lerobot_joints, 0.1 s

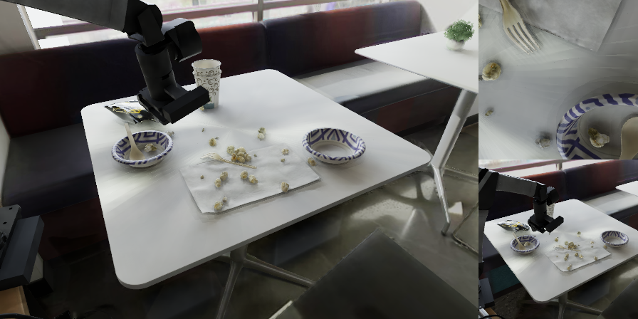R joints 22 108 86 -56 -11 89, 343 216 112, 11 25 -96, -90 -38 -20, 35. Camera 318 -465 443, 24 78 -58, 95 -31 -2
{"j1.pos": 21.6, "j2.pos": 108.3, "j3.pos": 85.9, "j4.pos": -55.9, "j5.pos": -10.8, "j6.pos": 88.6, "grip.pos": 47}

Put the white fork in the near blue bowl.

{"j1.pos": 19.5, "j2.pos": 115.0, "j3.pos": 95.0, "j4.pos": -61.7, "j5.pos": -5.7, "j6.pos": 77.4, "grip.pos": 47}
